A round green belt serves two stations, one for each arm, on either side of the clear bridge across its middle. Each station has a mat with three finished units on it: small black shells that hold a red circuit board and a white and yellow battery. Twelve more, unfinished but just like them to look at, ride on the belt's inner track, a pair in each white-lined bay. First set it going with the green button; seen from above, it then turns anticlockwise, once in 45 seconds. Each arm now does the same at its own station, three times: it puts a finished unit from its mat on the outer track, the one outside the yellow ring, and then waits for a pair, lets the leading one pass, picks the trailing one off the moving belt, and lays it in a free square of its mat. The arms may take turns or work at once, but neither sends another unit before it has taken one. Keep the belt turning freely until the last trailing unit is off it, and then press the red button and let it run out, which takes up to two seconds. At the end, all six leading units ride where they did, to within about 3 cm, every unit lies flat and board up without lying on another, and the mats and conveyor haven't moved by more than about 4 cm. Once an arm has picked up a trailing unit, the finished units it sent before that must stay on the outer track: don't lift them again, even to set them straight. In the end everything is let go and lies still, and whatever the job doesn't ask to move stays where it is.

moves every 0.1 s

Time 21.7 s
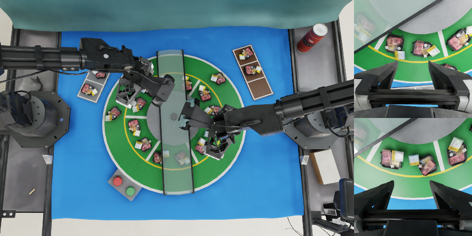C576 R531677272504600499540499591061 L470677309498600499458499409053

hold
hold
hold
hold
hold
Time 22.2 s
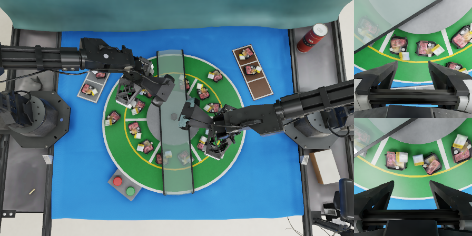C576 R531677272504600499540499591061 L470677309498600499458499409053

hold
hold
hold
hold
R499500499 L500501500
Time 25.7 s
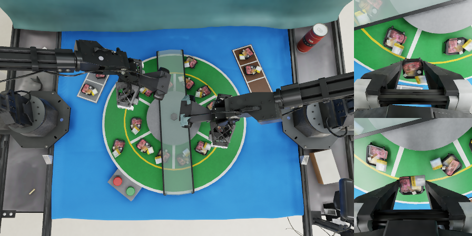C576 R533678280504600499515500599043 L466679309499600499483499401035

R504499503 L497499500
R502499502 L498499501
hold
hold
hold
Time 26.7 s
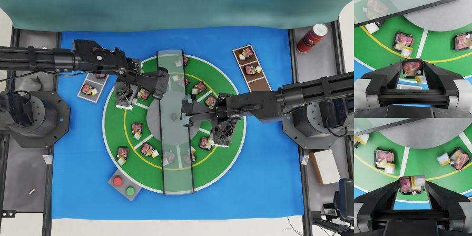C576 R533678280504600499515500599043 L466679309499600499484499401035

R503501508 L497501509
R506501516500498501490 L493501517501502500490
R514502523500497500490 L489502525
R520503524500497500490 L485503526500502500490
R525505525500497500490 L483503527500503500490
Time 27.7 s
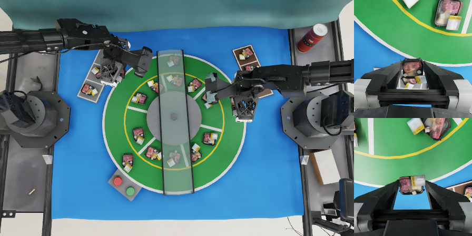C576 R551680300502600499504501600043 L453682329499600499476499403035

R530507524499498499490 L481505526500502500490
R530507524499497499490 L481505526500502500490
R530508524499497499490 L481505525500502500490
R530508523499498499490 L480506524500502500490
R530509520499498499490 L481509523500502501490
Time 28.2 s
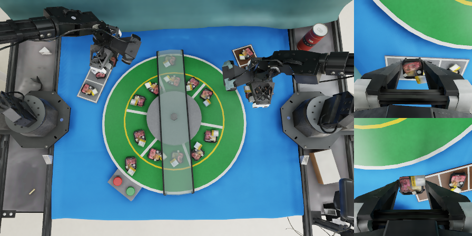C576 R564682311502600498497502600043 L444683341500600500472500404035

R530511519499498499490 L481512522500503501490
R529515516499498499490 L482517520499503501490
R529520514499498499490 L481521519499502501490
R525523510499498499490 L485523516499502501490
R522525506499497499490 L489524513499502501490
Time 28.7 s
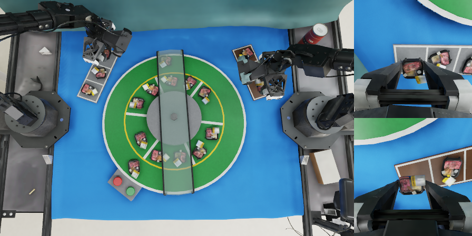C576 R576688318501600499492501600043 L437688350501600501467501405035

R514527503 L494526509
R509528501 L498527507
R504524500 L500523505
R503520498 L501518504
R503514497498501498490 L502512502
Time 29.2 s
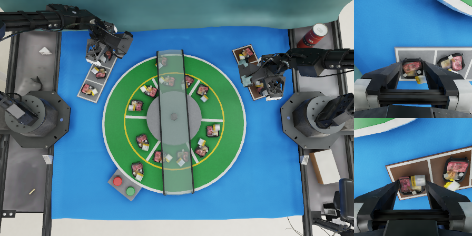C576 R578696320501600499490501600043 L436696353500600501467501406035

R503509497498501498490 L501507502
R503506496497501498490 L502504502
R503506496497501498490 L502504501
R503506496498501498514 L501504501499500501514
R503506497498501498514 L502504501499500501514
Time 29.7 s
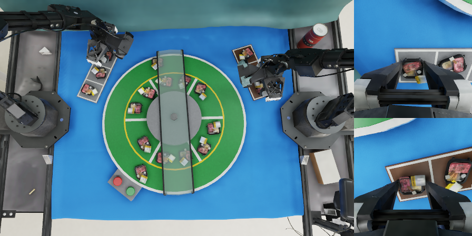C576 R578697320501600498491502600048 L436697353499600500467500406041

R502498498499500499513 L501496501499500501512
R500490499 L501489501
R496481507 L496482492500494500500
R492475516 L492476484501488499500
R487477526 L486481473501483499517
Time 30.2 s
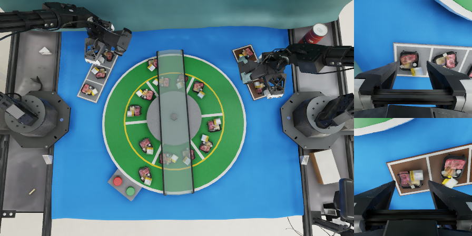C576 R578693321503600497491504599056 L436693352499600500473499404047

R485482528 L483489467500483500517
R488489522 L488495474500489500509
R490489518 L491493478500491500500
R491489516 L492491480500491500500
R491488516 L492491481499491501500
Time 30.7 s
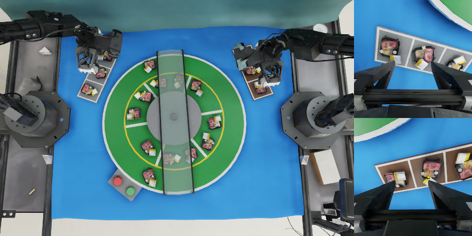C576 R574687329503600497491503600056 L430688343500600500494500400064

R492490514 L493493483499492501500
R493492512 L494495486500495501500
R494493510 L495496488500495500500
R494493509 L496496489499494500500
R495494509 L496496489499493501500
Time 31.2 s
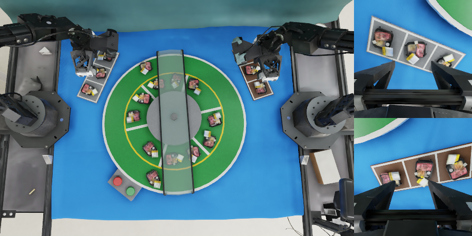C576 R572685332503600497491504600056 L428685338500600500505500400064

R494494509 L495497489499493501500
R494493509 L495497489500494501500
R495494508 L496498490500495501500
R496495506 L498499492
R497496505 L498501494
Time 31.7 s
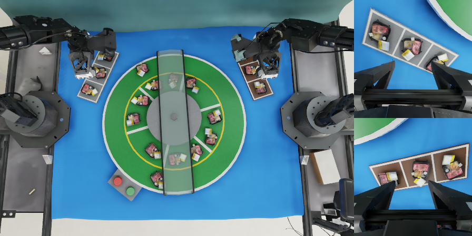C576 R571684334503600496491504600056 L427683336500600500515500401064

R497497505 L498501496
R496497505 L498502496
R496497504 L499502496
R498498503 L499501497
R498498502 L499501498
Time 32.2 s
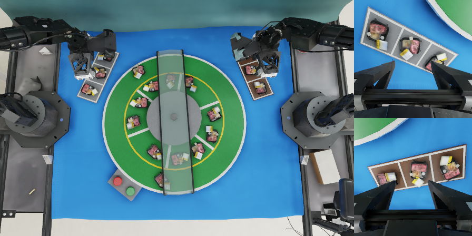C576 R570683335502600497491503600056 L427684335499600499515500401064

hold
hold
hold
hold
R500510501 L502510501
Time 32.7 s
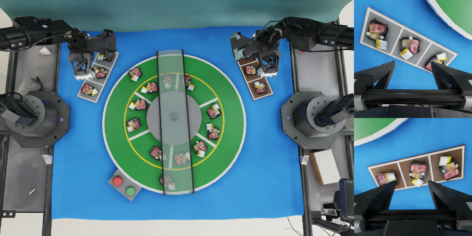C576 R570683335502600497491503600056 L427684335499600500515500401064

R499519503500501500500 L504519502500501499500
R499528504499502500500 L505529503
R500533502499503499500 L505534503
R502529500 L504529501
R502523497 L502522498
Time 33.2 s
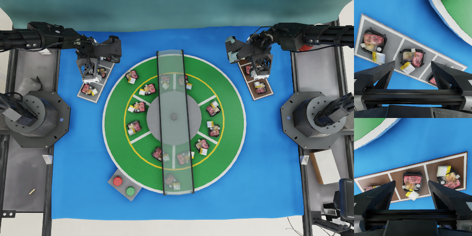C576 R569694338502600498492502600056 L429694336500600500515500401064

R503515495 L501514497
R503510495 L500510498
R503507494 L499508499499501501494
R504506494 L499506499499501501494
R503505494499501500460 L499505499499501501460
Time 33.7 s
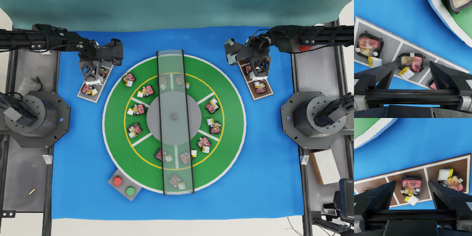C576 R569696338502600498493502600049 L429697336499600500514500401052

R503505494499500499460 L499505499499501500460
R504505494498500499460 L499504499499501500460
R504504494498500499465 L499504499499500501460
R502497497499501499465 L500498501499500501460
R500492498499500499465 L502492502499500501460
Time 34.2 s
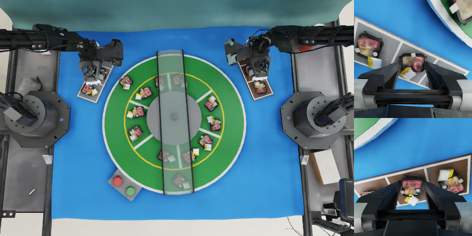C576 R569696337502600497493503600036 L429697336499600499513499401041

R496477497 L504477500
R492463497 L508463499
R485456486 L514456488
R479456476 L519457478
R484471480 L516471483
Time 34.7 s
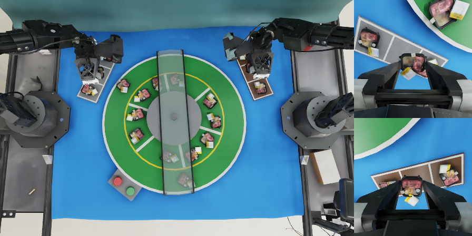C576 R565682333503600497493504600036 L432683330498600498514498401041

R492486489 L510485493
R498495498 L504494502
R498496499 L503496504
R498497500 L503496504
R498497500 L503498503
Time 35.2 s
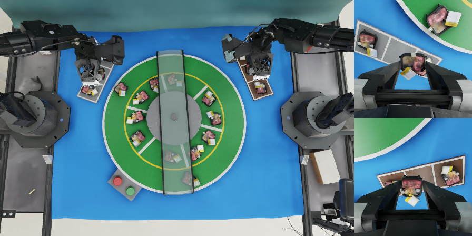C576 R564681331503600497493504600036 L434681328498600498513498401041

R498498499 L502499503
L501499502
hold
hold
hold
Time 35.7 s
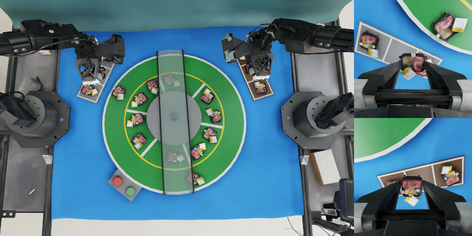C576 R563680331503600497493503600036 L434681329499600499513499401041

R496500495500508500490 L502501499
R493500490500516500490 L504501497500501500490
R491500484500519500490 L507501496
R491500480500519500490 L510501496500503500490
R491501477499519500490 L513502495500503500490
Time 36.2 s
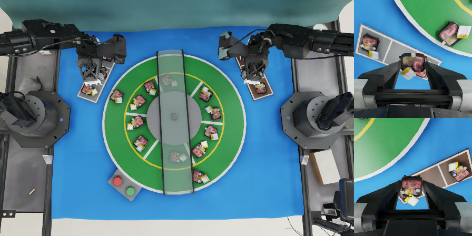C576 R559679326502600498520502598036 L436680329499600499513499401041

R493502475499519499490 L515503495500503500490
R494503473499520499490 L517503495
R495504472499520499490 L519502496500503500490
R496504473499519499490 L519503495500503501490
R495504473499519499490 L519503496
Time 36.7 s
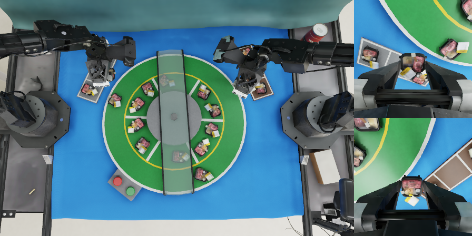C576 R554679316501600498551501586036 L443681328500600500510500401041

R495504473499519499490 L518504495499503501490
R495504473499519498490 L519505495499503501490
R496505474499519498490 L518506494
R497507475499520498490 L518507494500502500490
R499509476500520498490 L518507494500503500490
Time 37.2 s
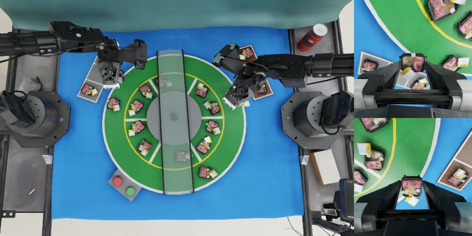C576 R550679307501600498574501567036 L450682327499600499508499400041

R500512477500520498490 L518507496
R500514480499519498490 L517507496
R501516484499519498490 L516507497500503500490
R500521493500511498490 L513512496500501500490
R499525499500502497490 L511516495500499500490
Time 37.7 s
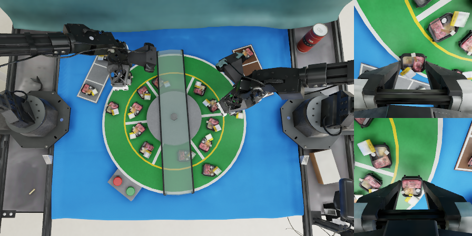C576 R547683299499600498590501543036 L456685327499600499507499400041

R499522505500497497490 L506515494500497500490
R501519507500495497490 L502512493499497500490
R501512509500495498490 L499507492499496500490
R501507511500496498490 L495506490499496501490
R502505511500496498490 L493505488500497501490
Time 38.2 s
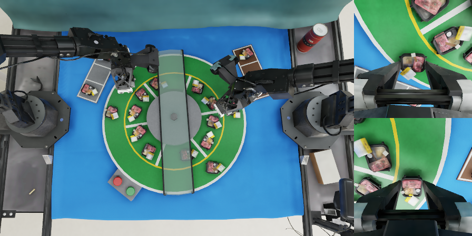C576 R545689301501600498587500549036 L458689326500600499514499401041

R500504511500496499490 L492504487500497501490
R501504511500496499514 L492502488500497500514
R500504511500496499514 L493500489500497500514
R500497512500496499512 L492493490500496500512
R499490513500495499500 L492486489500496500500
